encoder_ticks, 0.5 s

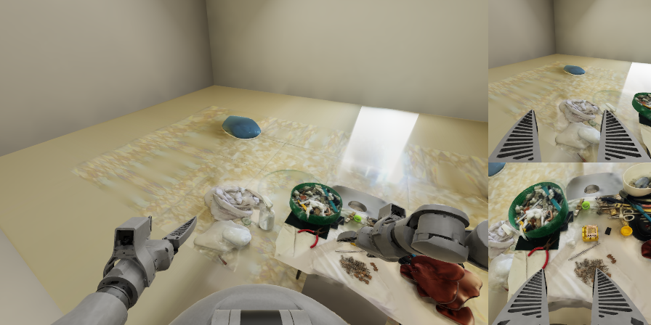R joints -79 -69 9 -131 124 -19 -62, 426 -324 136, 48 -2 -88, -43 -88 -22, 88. L joints 107 0 -5 -162 -3 36 -3, 408 242 289, 93 -2 -36, -2 -100 0, 119. Base. Camera 38 26 736, 83 2 -56, 1 -100 -2
1151,1265,2149,560,3455,1829,1338,88,3263,2047,1991,203,2009,2462,2013,119,0,0,2048

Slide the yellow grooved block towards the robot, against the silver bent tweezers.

1733,1207,1579,849,3551,1762,1332,69,3263,2047,1991,203,2009,2462,2013,119,0,0,2048
